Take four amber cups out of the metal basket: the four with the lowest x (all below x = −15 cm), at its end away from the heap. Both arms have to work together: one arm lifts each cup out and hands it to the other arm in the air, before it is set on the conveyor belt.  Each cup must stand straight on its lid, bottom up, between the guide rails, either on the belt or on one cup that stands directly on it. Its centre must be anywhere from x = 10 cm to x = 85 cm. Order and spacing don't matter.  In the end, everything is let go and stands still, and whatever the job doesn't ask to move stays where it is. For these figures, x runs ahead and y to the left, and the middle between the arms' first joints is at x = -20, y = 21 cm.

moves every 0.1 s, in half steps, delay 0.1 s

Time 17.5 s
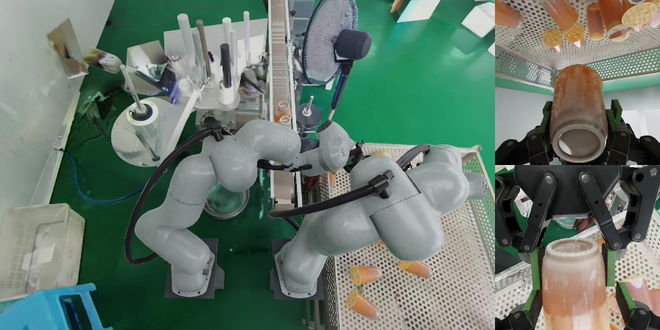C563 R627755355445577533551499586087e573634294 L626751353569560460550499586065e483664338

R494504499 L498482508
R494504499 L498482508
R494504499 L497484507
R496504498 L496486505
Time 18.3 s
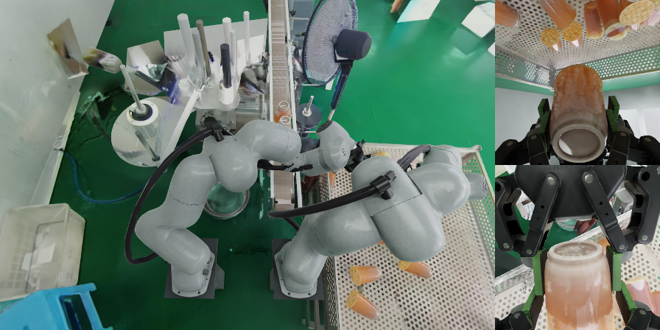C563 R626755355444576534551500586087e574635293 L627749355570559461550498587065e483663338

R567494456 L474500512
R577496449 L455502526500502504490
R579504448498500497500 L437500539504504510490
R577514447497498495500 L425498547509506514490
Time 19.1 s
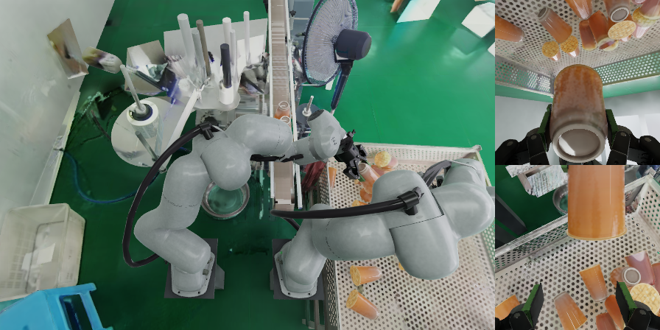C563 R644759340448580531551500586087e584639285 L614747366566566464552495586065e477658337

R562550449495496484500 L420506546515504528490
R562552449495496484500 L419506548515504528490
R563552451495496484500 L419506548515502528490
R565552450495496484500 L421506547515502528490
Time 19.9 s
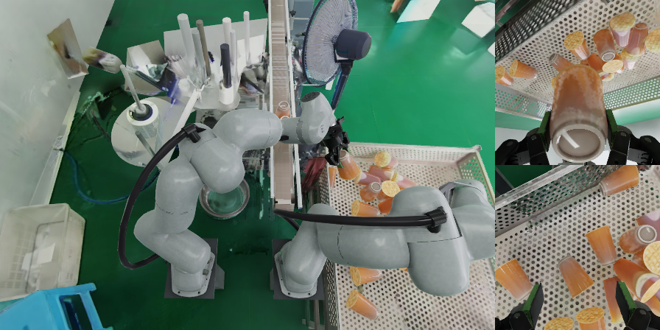C563 R659775324457587525551501586087e594646278 L594746381550582472557493582065e472651333

R565550452497492483500 L423506551515502528490
R565550450497492483500 L423504551516502530490
R565550450495492484500 L424504552516502530490
R567548449497492483500 L425502554518502529490
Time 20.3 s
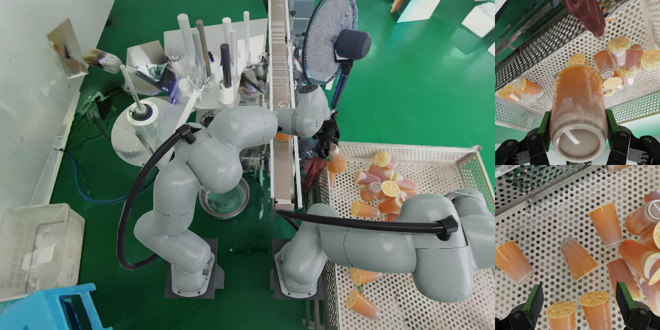C563 R665781317461589522551501586087e599650276 L585747388542587476559493580065e470649332

R567548449497490483500 L428500555517502527490
R567548449496490482500 L429500556517502527490
R567548449496490482500 L429500556515502528490
R568548450496490482500 L430498558516502530490
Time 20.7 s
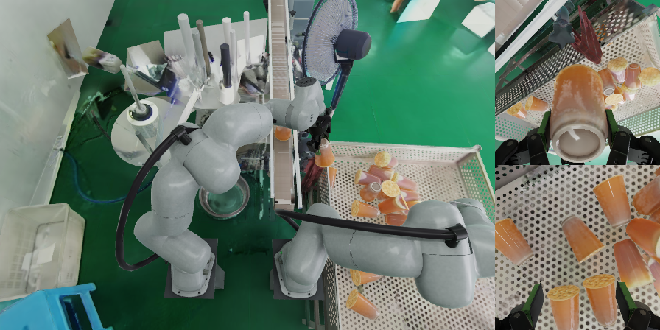C563 R673789309466592519551501586087e603655273 L575746395533592481562494578065e468648332

R567548449495490484500 L431498560516502530490
R567548449495490484500 L432496561518502529490
R570548449495490484500 L433498563518502529490
R570548449496490482500 L433498563518502529490
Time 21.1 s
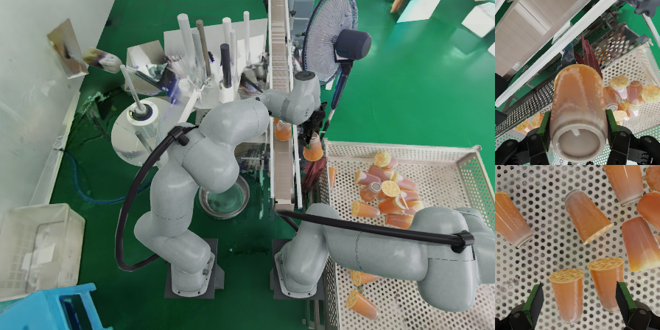C563 R680797301471594515550501587087e607660271 L565746402523596486565495576065e467647331

R571548448496490482500 L432500561518502529490
R569548447496490482500 L432504564518502529490
R569548447495490484500 L432512561518502529490
R569548447495490484500 L432520561516502530490
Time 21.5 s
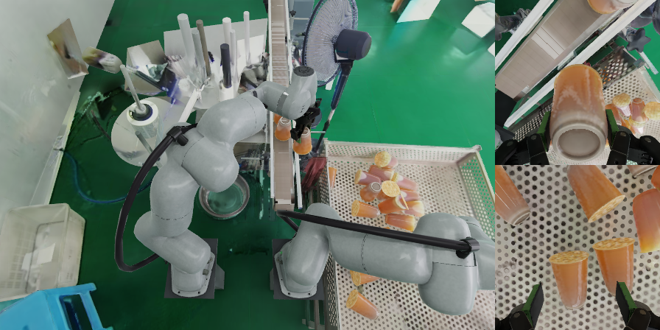C563 R688805293477596512549501587087e612666270 L555746410514599492567497574065e467647332

R555532463496490486500 L453518546513500525490
R550534471496490486500 L461526543513500520490
R545532474496490486500 L469534541511500517490
R543530475496490486500e513532487 L469540541511500517490
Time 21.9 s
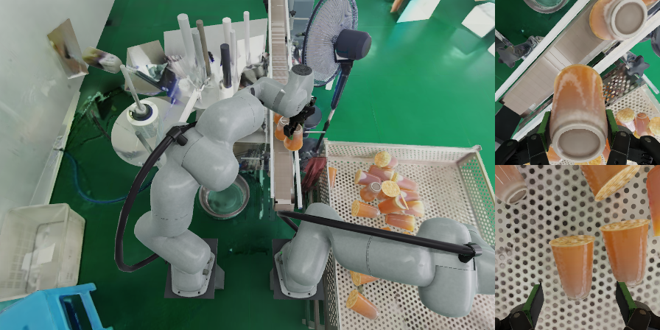C563 R693812288480598510549501587087e615672268 L548748415507600495568499573065e466647332

R537520479498490489500e509524487 L476538537510500515490
R531520485499492491500 L479538534510500512490
R528518487499494491500 L485536533509500511490
R525516487499494491500 L485534533510502508490
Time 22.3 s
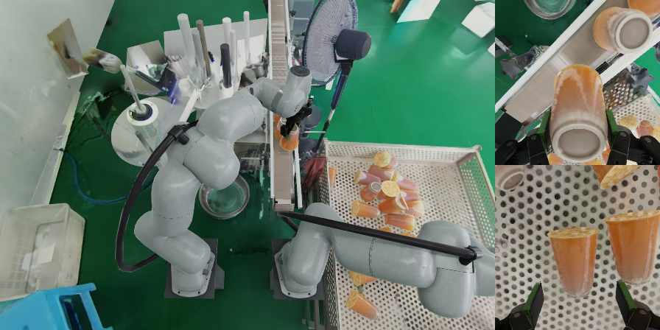C563 R696817285482598508547501588087e617676268 L544751417504600495568501574065e467648334

R523514488499494491500 L485532533510502508490
R523512488499494491500 L485532533510502508490
R524512490498494489500 L485532533508504509490
R522512491498494489500 L485532533508504509490
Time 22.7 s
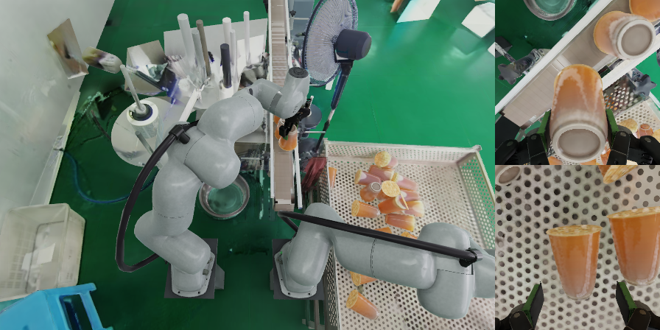C563 R696820285483598508547501589087e618678267 L543754418504600496567501574065e467649334

R522510491499494491500 L487530532510504508490
R520504494497496492500 L489524531510504508490
R520498494497496492500 L490520530510504508490
R520494494497494492500 L491518527510504508490
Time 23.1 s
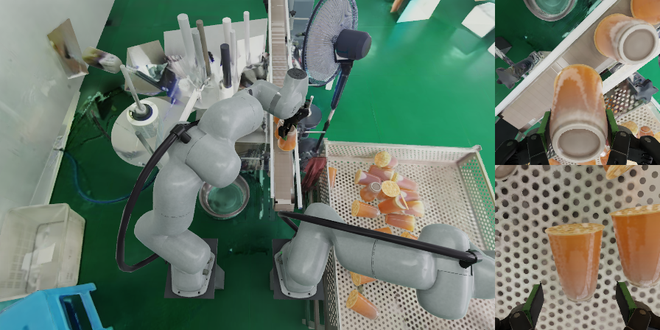C563 R696823284484598508546501589087e619680267 L542755419503600496567501575065e467650335

R520490494499494494500 L491516527510506508490
R520490494499496494500 L490516525510506508490
R520490494499496494500 L494514520507504507490
R517492497499496494500 L497510514505502504490
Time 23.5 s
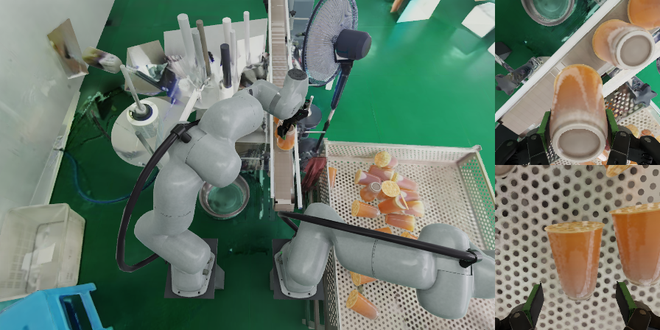C563 R697822284485599507546501589087e619680267 L541756421502600498568500574065e467650335

R511496498 L503506508
R503498501 L506500506
L507496503
L504494502
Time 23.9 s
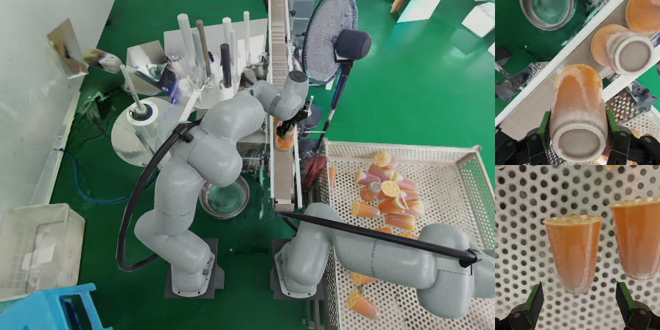C563 R699822283487599506545500589087e619680267 L541758422500600500569500573065e468651336

L501496502
hold
hold
hold
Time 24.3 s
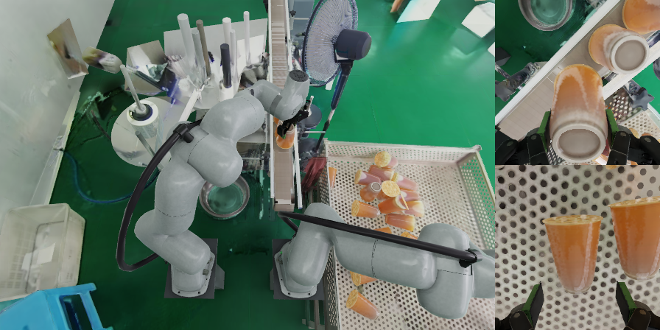C563 R699822284487599506544500590087e619680267 L541758422500600500569499573065e468651336

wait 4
R482514502 L501506497498498501490
R465528505 L501512497498500504490
R461546506 L501532497
R462558507 L503550498
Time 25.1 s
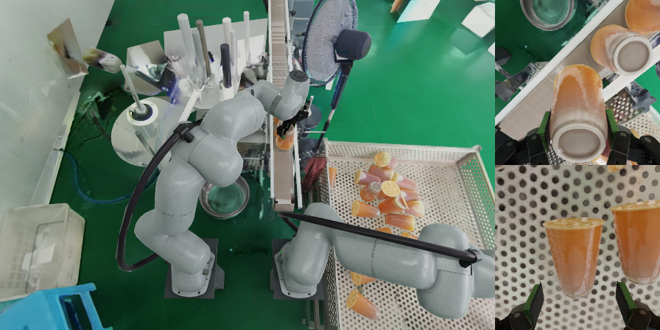C563 R696825284487599507544500590087e619680267 L541759422499600499568501573065e469652337

R472566508 L504564500
R484572508 L504572502
R490576506 L506574506
R494578506 L503572505
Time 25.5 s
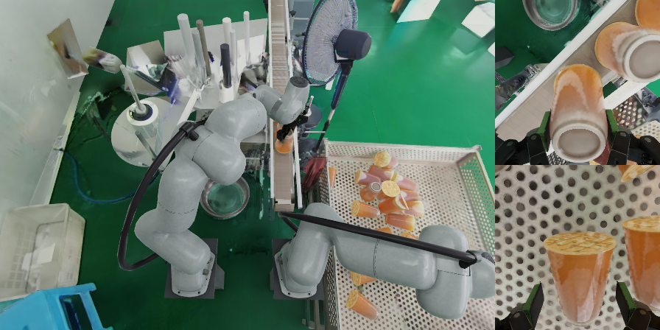C563 R692833285487599507543499590087e620683267 L541767421498600498568503573065e470654339

R502558503 L502556503
R511536503 L501538502
R516518499 L501520502
R516508499 L499508503
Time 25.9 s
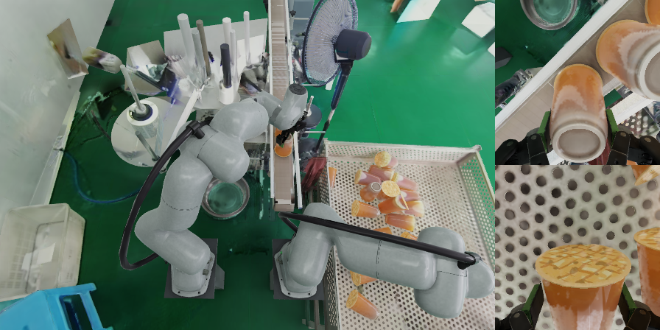C563 R690841286487599507542499591087e622688267 L541776422498600497568503573065e472658342

R515506498497504499460 L501504502
R512508500497504499460 L500504500
R509508499498504501460 L500506500
R506508499498504501465 L500506500
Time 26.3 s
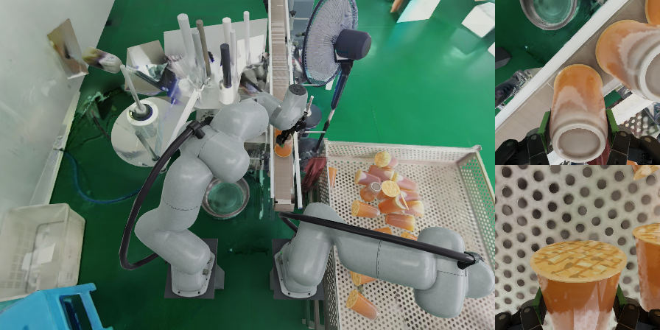C563 R691840286487599507542499591074e622689267 L542776422498600498568503573065e472658342

R509478499498504501465 L498506501503498498518
R511448498498504501465 L497506499503498498518
R512418497 L498504497502500499518
R509416499 L496504493500500500512
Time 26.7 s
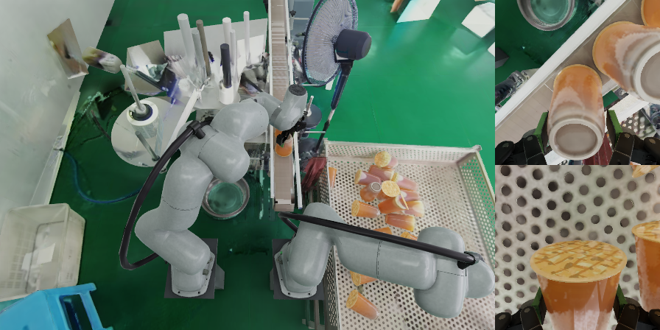C563 R692839285488599507543499590074e622687267 L542776423499600500568501573082e473658342

R502400499498518508490 L492472491
R493392500496534512490 L493438493
R481394507498548515490 L495404492
R475396516496554517490 L496382486
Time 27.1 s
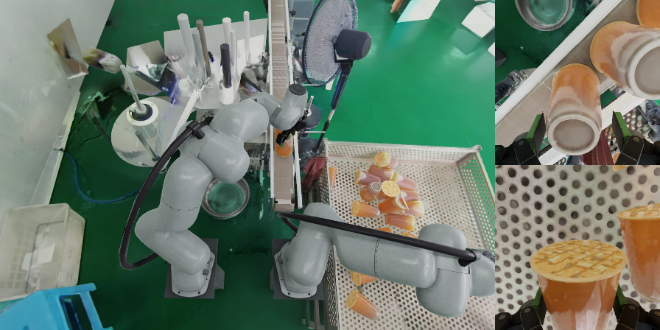C563 R695828284487599505553503585074e620682268 L543772423500600501568500573082e472656340

R465414527497556518490 L512396474496498498500
R456430535496556519490 L528420461493494493500
R448438545496556519490 L543456452490492488500
R443440548493554519490 L550482445487490482500
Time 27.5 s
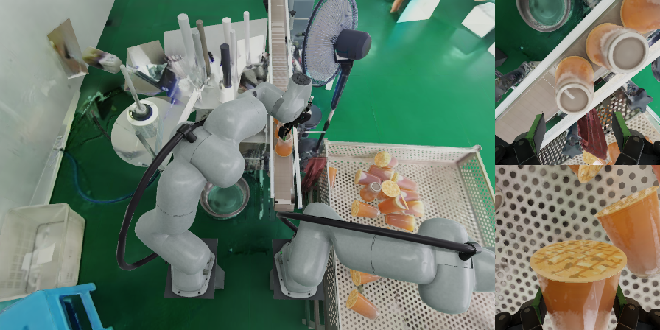C563 R693820288481598508574509567074e618676271 L545758421502600502567497574082e470652336

R438434551491554520490 L549498443486490481500
R435428550490554518490 L549500446487490480500
R433422551490556518490 L550496448487490480500
R430418551488556519490 L550492448487490480500
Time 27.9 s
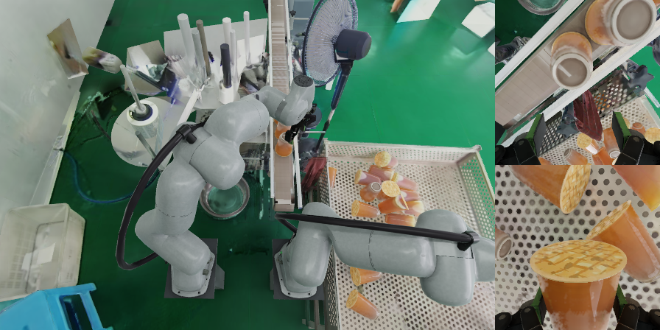C563 R687816296476597509588518544074e616671276 L553759415509600498563496577082e470651335

R430418551488554519490 L550490448489490479500
R430418551488554519490 L550488448488488477500
R430420551486554518490 L548490449488488477500
R430422551486554518490 L547488447487488480500
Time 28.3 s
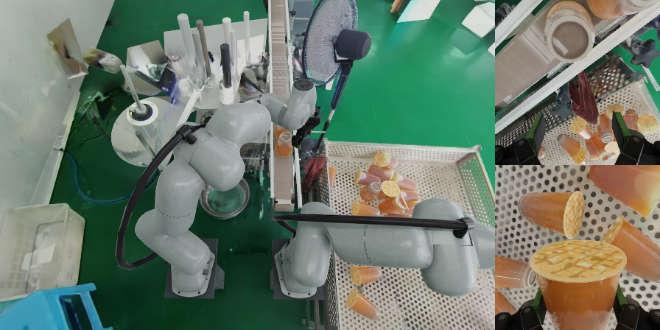C563 R680808304471595510595527517074e613665281 L561759409518598496559493580082e470650334

R430422551486554518490 L546488450487490480500
R431422553486554518490 L548488449487490480500
R431422553486554518490 L549488450487490480500
R431422553484552520490 L547488451486488478500
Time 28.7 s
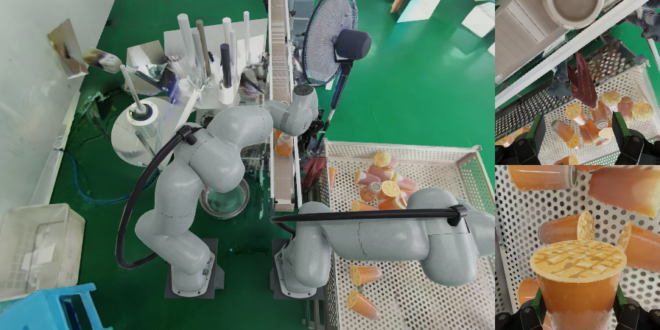C563 R674803311467594510594534492074e610660285 L567759404525596493555491583082e471650333

R431424553484552520490 L547488451486488478500
R431424553484552520490 L547486454487488480500
R432424554484552520490 L545486455487490480500
R433424551483552518490 L547486454487490480500
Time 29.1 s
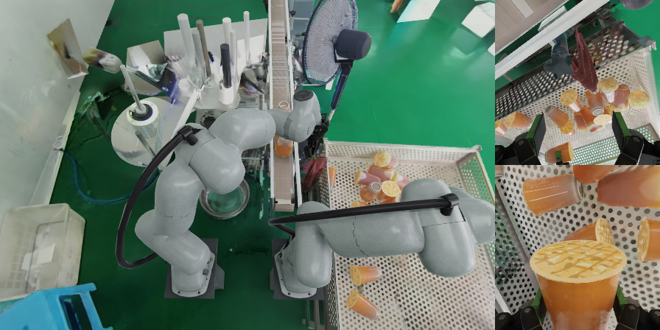C563 R667796319461592511585540465074e606655289 L575759398534594491550490586082e471650332

R434424553481552519490 L548486456486490478500
R434422553481552519490 L548488456486490478500
R432422554481552519490 L547488459486490478500
R432422554481550519490 L547490461486492478500
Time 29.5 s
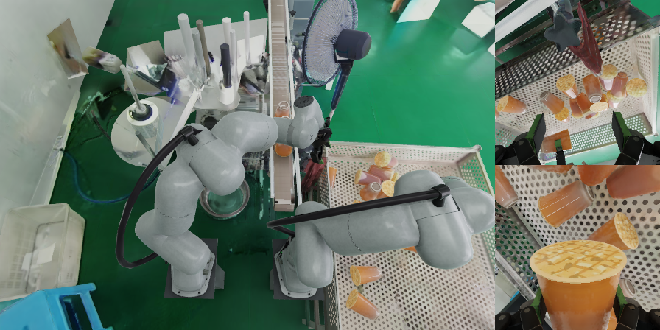C563 R660788327456589512567541438074e602651293 L583758391543589488544490589082e472650331

R432424554479550520490 L548490463486492478500
R432424554479550520490 L550492464486494478500
R432424554479550520490 L551490465488496477500
R434424553479550520490 L554490466488496477500
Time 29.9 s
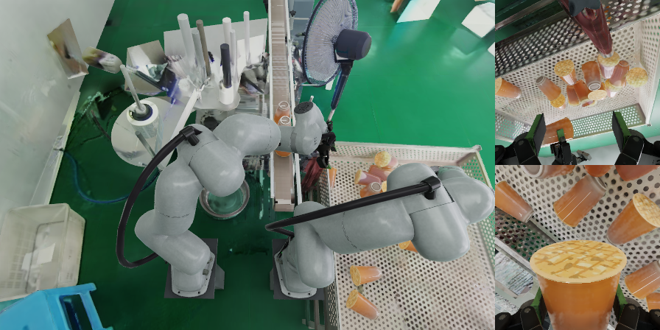C563 R654782334452587512548538421074e598648296 L589757385550586487539492592082e472650331

R434424553479550520490 L554486469488496477500
R434424553479550520490 L555482470486494478500
R432424554477548519490 L553476471485494476500
R434424556477548519490 L553472471487496475500
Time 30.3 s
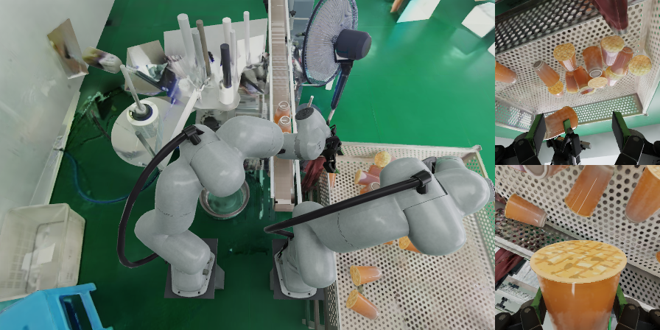C563 R646774343447584514521528406074e593645299 L596755379557580484534494594082e473650331

R434426556477546519490 L561462469487496475500
R435426555478546521490 L568452465488496477500
R447438540485534517490 L557458474490498480500
R451440538486532516490 L560454474490498480500
